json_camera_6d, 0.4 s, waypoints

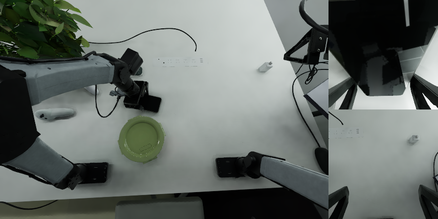R 350 -131 300, -2 -15 99, 100 -1 2, 98. L -94 -38 574, 31 37 88, 23 -92 31, 78. Camera 552, 2 -31 -95
{"right": {"position": [0.350, -0.131, 0.300], "rotation": [-0.010, -0.988, -0.151, 1.000, -0.013, 0.019], "gripper": 0.098}, "left": {"position": [-0.094, -0.038, 0.574], "rotation": [-0.924, -0.103, 0.368, 0.227, -0.922, 0.313], "gripper": 0.078}}

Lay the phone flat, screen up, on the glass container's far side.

{"right": {"position": [0.350, -0.131, 0.300], "rotation": [-0.010, -0.988, -0.151, 1.000, -0.013, 0.019], "gripper": 0.098}, "left": {"position": [-0.094, -0.038, 0.575], "rotation": [-0.923, -0.101, 0.372, 0.228, -0.922, 0.314], "gripper": 0.043}}
